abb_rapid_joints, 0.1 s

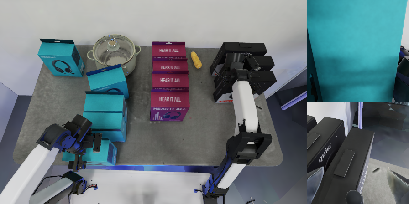R joints -2 110 108 -48 51 48, 471 -461 267, 34 -80 -50, -93 -37 -4, 88. L joints -26 60 65 -92 -1 64, 129 248 191, 2 0 -100, -100 -2 -2, 78. Camera -9 -2 945, 44 -2 -90, 3 -100 4
T_ROB_R: MoveAbsJ [-2.3,110.1,107.9,-48.0,51.3,48.1], vmax, fine, tool0;
T_ROB_R: g_MoveTo 87.5;
T_ROB_L: MoveAbsJ [-25.6,59.7,64.8,-92.4,-1.3,63.9], vmax, fine, tool0;
T_ROB_L: g_MoveTo 78.2;

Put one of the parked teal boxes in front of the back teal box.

T_ROB_R: MoveAbsJ [-0.2,90.7,87.3,-37.2,41.8,32.4], vmax, fine, tool0;
T_ROB_R: g_MoveTo 87.8;
T_ROB_L: MoveAbsJ [-0.2,52.6,61.9,-93.4,-2.8,95.3], vmax, fine, tool0;
T_ROB_L: g_MoveTo 38.2;
